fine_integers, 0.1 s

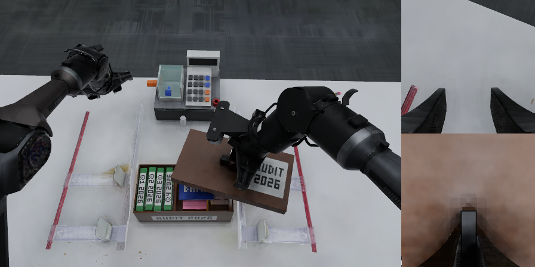R 265 -109 190, 5 26 -96, 95 -30 -3, 12. L 551 233 77, 41 18 -89, 39 -92 0, 40. Camera 13 -38 692, 54 0 -84, 0 -100 0
26453,-10932,19041,-23782,-17343,-2921,1234,55140,23309,7679,-29110,-5819,-6863,4003

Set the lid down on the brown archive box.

26644,-7610,18922,-22977,-18383,-2676,51,55142,23311,7682,-29107,-5817,-6874,3958
